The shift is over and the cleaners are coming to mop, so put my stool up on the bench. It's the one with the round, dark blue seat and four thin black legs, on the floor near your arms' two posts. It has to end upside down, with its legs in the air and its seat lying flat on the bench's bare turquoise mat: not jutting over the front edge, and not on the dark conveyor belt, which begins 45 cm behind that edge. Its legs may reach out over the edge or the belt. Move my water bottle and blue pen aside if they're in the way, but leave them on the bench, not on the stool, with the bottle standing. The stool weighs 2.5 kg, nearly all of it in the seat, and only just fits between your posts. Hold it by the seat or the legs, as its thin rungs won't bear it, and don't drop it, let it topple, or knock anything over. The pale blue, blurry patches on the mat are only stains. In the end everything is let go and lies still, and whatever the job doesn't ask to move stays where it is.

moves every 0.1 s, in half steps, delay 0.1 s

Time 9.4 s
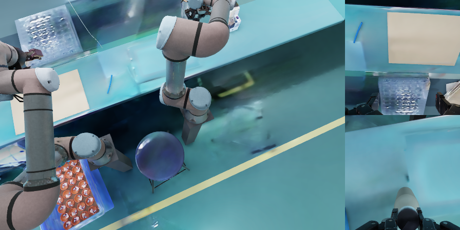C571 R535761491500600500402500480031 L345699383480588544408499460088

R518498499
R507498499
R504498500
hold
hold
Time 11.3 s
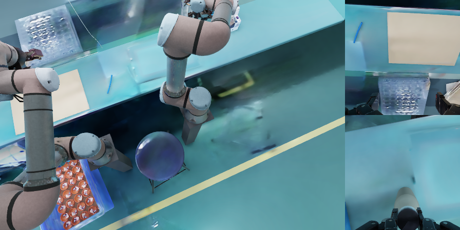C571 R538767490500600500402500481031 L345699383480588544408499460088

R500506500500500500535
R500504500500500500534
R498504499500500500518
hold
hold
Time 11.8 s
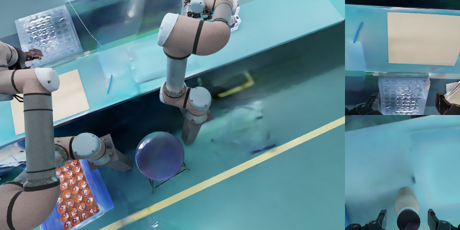C571 R538767490500600500402500481066 L345699383480588544408499460088

hold
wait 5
R502488501500500500522
R502476501500500500522
R502464501500500500522
R501454503500500500522
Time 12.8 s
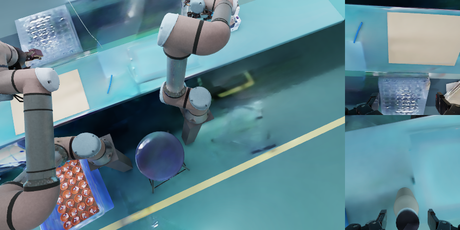C571 R538767490500600500402500481069 L345699383480588544408499460088

R501450503500500500515
R502448501
R502446501
R500450500
R500450500
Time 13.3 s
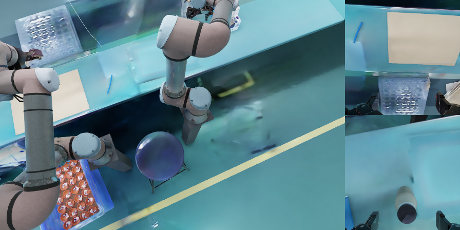C571 R538759490500600499402500481088 L345699383480588544408499460088

R502450501
R502450501
R502448501
R502448501
R502446501
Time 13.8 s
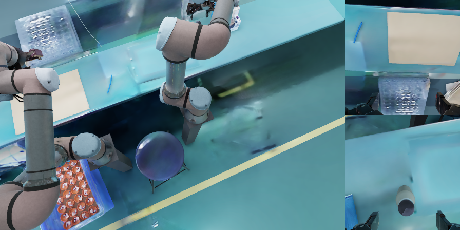C571 R538752490500600499402500481088 L345699383480588544408499460088

R502446501
R502452501
R500464500
R500476500
R500486500
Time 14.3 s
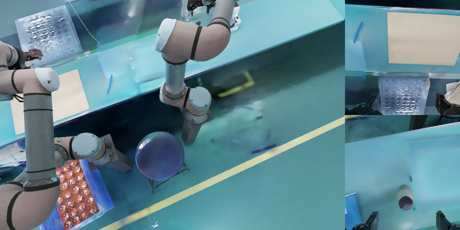C571 R538746490500600499402500481088 L345699383480588544408499460088

R501492503
R501494503
R501496503
hold
hold
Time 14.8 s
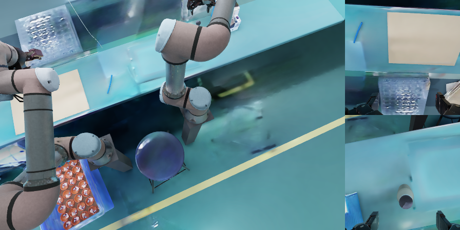C571 R538745490500600500402500481088 L345699383480588544408499460088

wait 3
R505504498
R520512494497504501500
R546526486494510504500
R575542475489518506500
R605562462485526509500
R635580445481532513500
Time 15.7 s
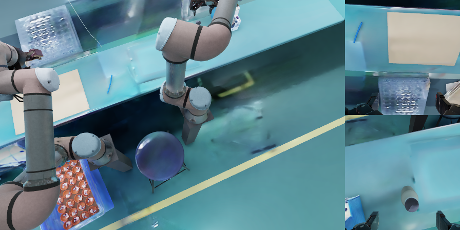C571 R545747489499600497401498486088 L345699383480588544408499460088

R658596427477540516500
R678608403473546521500
R691618380471554524500
R647594399478542521500
R649598379479548523500
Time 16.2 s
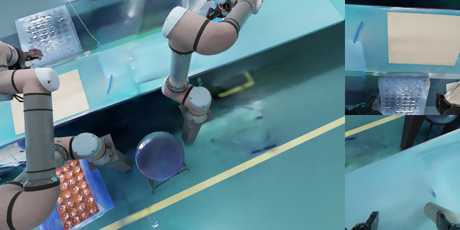C571 R568760478489599487401490507088 L345699383480588544408499460088

R648604356479552528500
R656616325477562536500
R621594353482550529500
R613598332483556534500
R602600313484562539500
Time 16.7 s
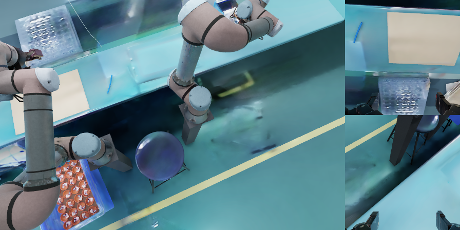C571 R590776457471594482409479535088 L345699383480588544408499460088

R596608284486572546500
R568584325490558537500
R552584313493564541500
R533582306495568544500
R518584291499578550500
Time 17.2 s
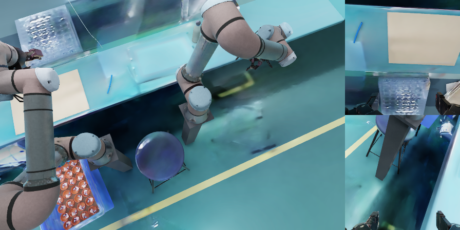C571 R604789429448585489430466563088 L345699383480588544408499460088

R497582284504584554500
R477574290510588555500
R459564306515590555500
R443554325520590553500
R432542349523590550500
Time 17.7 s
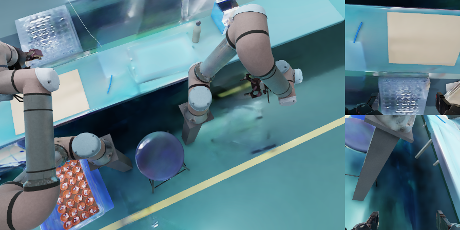C571 R604801397429568518474451583088 L345699383480588544408499460088

R428532373527588547500
R427520395529586542500
R431512416531582538500
R436504434533578533500
R443498450533572528500
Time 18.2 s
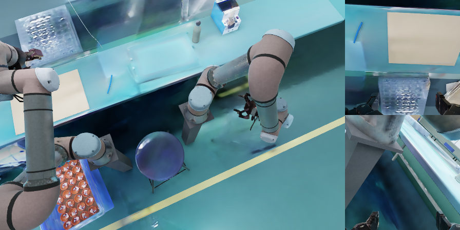C571 R594806378433546558525440576088 L345699383480588544408499460088

R451492462531566523500
R460488473528560519500
R467486481526552516500
R473488486523544513500
R480488491517534510500
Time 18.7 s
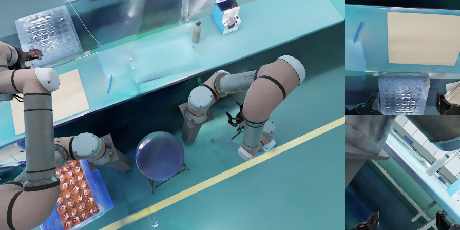C571 R587805371453528584554434552088 L345699383480588544408499460088

R487492494515524507500
R492494499509516504500
R496496500505510502500
R497498501504506502500
hold
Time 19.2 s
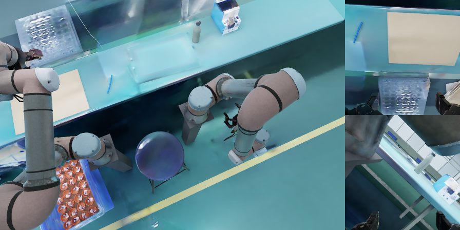C571 R585804370463521591562433541088 L345699383480588544408499460088

hold
hold
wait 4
R500506491497498501500
R500524465497494503500
R497552424490490507500
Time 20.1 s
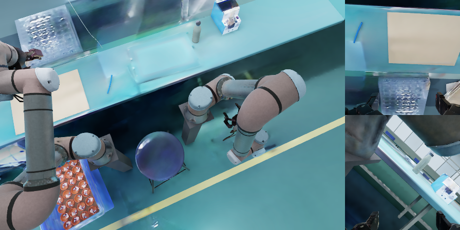C571 R585804370463519591563433540088 L345699383480588544408499460088

R493590374486486511500
R485630324479482517500
R474672282473478521500
R476646320477482518500
R460676297473480521500
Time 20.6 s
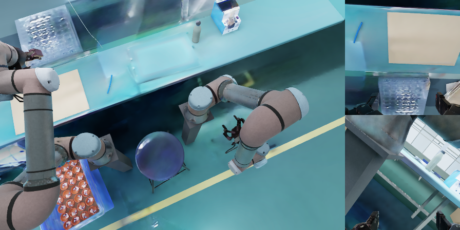C571 R584818351455524586564441549088 L345699383480588544408499460088

R468632352479486517500
R450672319473482521500
R429710292467478525500
R438678327473482521500
R416714306467480525500
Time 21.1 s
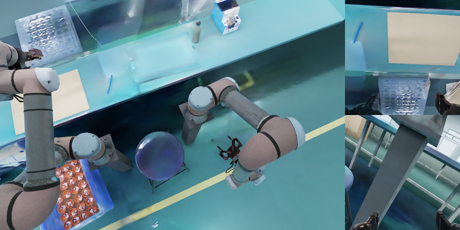C571 R576846320443530577564457564088 L345699383480588544408499460088

R435660358476486520500
R414694340470482524500
R393722333465480528500
R412682366470484522500
R395702364467482525500
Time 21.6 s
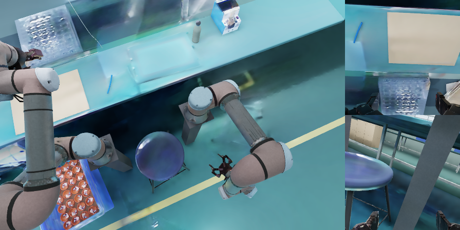C571 R565872299434533567562473574088 L345699383480588544408499460088

R386704374466482526500
R408662401473486521500
R404662411472486523500
R409650424473488521500
R415636435476488520500
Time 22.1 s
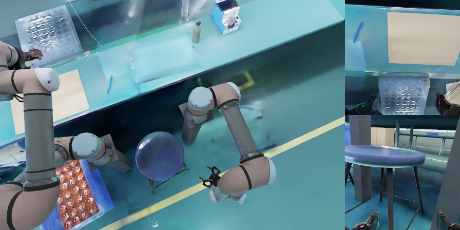C571 R549902280424533555557494582088 L345699383480588544408499460088

R430608451480490515500
R453574468487494509500
R472544481491496505500
R485522489495498502500
R493512492
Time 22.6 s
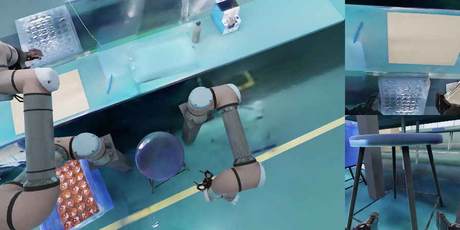C571 R540915275420533550554504584088 L345699383480588544408499460088

R496506494
R498502495
R500502496
hold
hold
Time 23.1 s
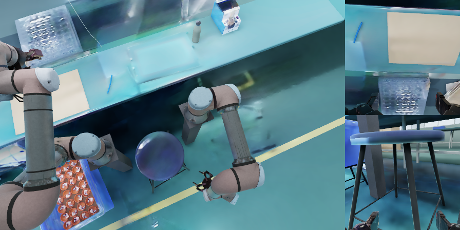C571 R540916274420533549554505584088 L345699383480588544408499460088

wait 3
L504502502
L513504506498502499500
L527510512499504497500
L547516521497508497500
L568524529496512494500
L592530535494516493500
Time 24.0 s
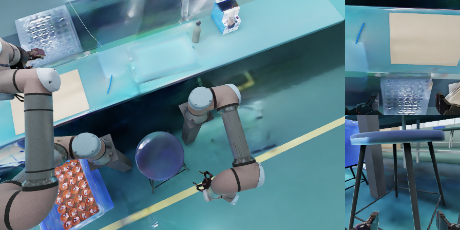C571 R540916274420533549554505584088 L348700384482588544408500461088

L614536539493520492500
L636542540491524491500
L654548537491526491500
L673554530489528491500
L689558520488532492500
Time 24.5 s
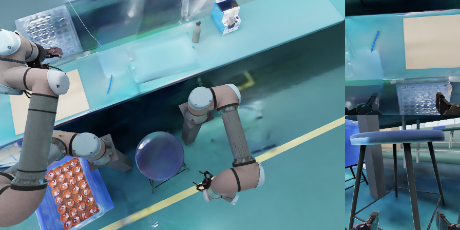C571 R540916274420533549554505584088 L365706390490590542404503471088

L703562508485534493500
L714566494485536495500
L722568475484538497500
L726570457484538497500
L726572438483540499500
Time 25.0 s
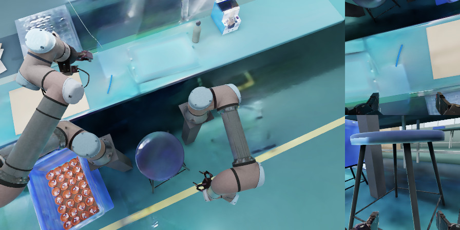C571 R540916274420533549554505584088 L400716391501594535401505491088

L722574416484540502500
L714574397485542504500
L704574379486542507500
L690574362488542508500
L675574346489544510500
